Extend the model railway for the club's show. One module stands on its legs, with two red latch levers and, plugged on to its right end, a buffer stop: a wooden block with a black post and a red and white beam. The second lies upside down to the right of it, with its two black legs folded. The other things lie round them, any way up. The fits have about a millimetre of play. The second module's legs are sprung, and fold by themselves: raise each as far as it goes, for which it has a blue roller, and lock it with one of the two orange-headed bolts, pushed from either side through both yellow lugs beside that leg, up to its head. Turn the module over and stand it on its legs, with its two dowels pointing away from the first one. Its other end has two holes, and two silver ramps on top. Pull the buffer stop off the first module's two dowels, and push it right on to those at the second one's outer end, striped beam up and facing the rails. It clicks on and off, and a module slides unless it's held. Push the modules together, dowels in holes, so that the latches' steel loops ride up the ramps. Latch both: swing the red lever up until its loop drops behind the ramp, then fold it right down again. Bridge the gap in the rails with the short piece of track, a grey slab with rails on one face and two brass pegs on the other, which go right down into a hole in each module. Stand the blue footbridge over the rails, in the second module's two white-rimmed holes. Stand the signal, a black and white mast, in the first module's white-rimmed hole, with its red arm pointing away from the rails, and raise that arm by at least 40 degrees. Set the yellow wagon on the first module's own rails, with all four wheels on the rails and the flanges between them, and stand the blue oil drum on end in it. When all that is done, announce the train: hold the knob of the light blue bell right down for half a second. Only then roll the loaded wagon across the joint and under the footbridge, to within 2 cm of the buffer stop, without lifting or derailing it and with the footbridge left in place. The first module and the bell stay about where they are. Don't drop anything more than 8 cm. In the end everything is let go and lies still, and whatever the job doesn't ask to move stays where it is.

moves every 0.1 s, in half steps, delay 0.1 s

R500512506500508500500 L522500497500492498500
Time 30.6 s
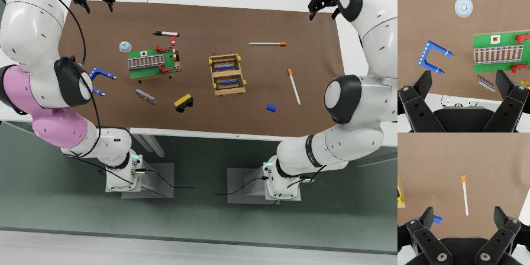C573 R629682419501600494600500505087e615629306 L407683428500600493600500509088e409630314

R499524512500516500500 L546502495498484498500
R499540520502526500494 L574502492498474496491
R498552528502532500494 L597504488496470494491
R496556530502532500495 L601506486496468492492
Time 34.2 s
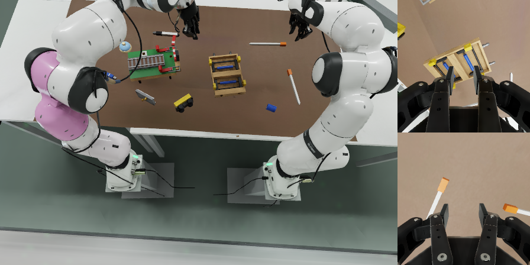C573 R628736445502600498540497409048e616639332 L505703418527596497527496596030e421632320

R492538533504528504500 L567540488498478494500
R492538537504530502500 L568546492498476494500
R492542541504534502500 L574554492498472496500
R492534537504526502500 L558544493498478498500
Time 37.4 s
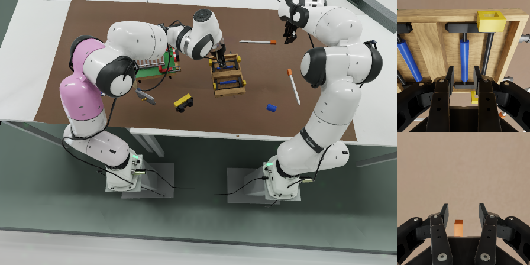C573 R626755457502600500499500400048e614649344 L539749414534594504487500599030e435644339

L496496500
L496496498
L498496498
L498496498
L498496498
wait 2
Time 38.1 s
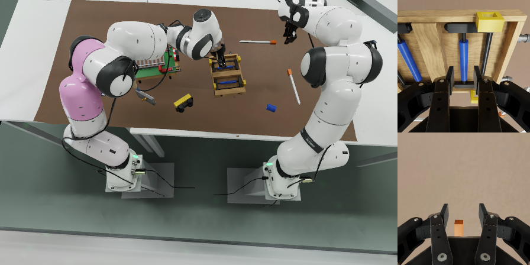C573 R626755457502600500499500400048e614649344 L539749414534594505487499599030e435643338

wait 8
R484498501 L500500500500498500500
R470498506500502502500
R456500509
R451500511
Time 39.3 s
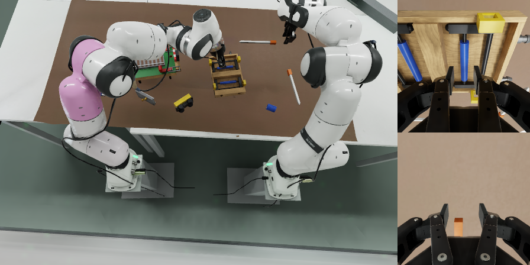C573 R624755457502600500499500400048e614649344 L539749414534594505487500599030e435643338

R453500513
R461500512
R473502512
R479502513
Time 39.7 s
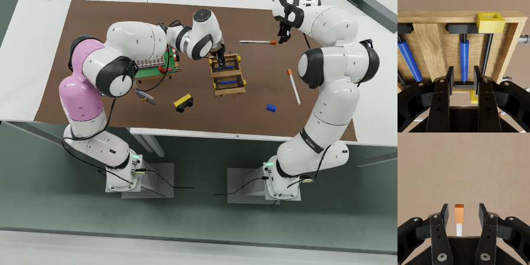C573 R618754457502600500499500400048e612649344 L539749414534594505486500599030e435643338

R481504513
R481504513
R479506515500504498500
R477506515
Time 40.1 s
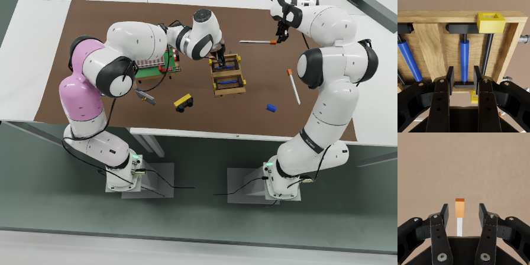C573 R615754458501600500498500400048e611649344 L539749414534594505486499599030e435643338

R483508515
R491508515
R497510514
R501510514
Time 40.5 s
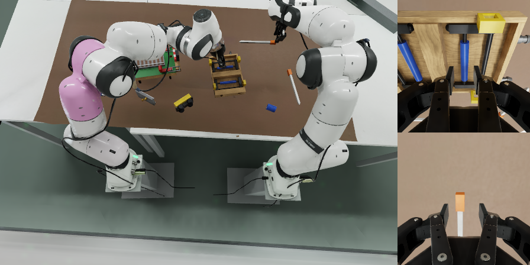C573 R613753458501600500497500400048e610649344 L539749414534594505486499599030e435643338

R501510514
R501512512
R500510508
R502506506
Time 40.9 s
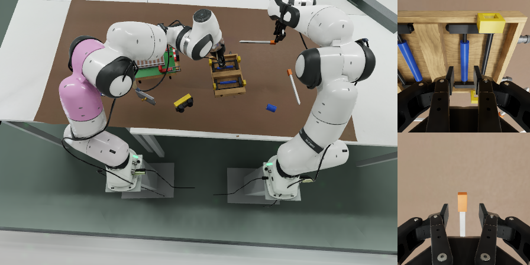C573 R613754459502600500497500400048e610650345 L539749414534594505486499599030e435643338

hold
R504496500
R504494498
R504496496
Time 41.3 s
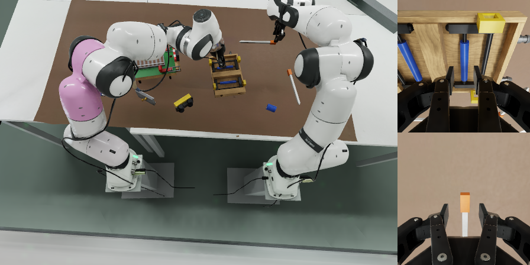C573 R612755460502600500497500400048e610652346 L539749414534594505486499599030e435643338

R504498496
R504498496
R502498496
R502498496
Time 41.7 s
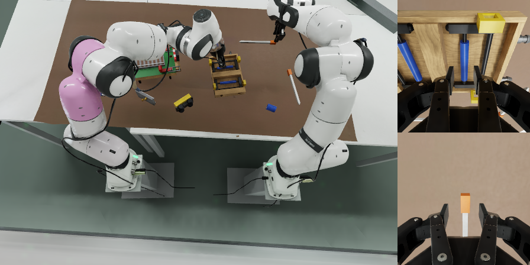C573 R613755460502600500497500400048e610651346 L539749414534594505486499599030e435643338

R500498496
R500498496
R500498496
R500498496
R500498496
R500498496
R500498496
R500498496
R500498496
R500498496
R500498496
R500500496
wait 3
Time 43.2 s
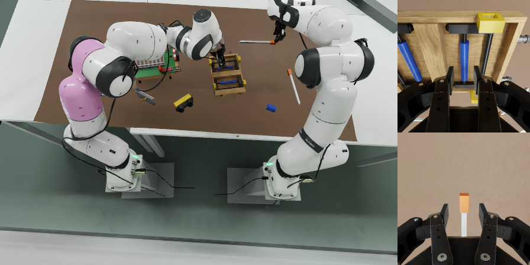C573 R613755460502600500497500400048e610651346 L539749414534594505486499599030e435643338

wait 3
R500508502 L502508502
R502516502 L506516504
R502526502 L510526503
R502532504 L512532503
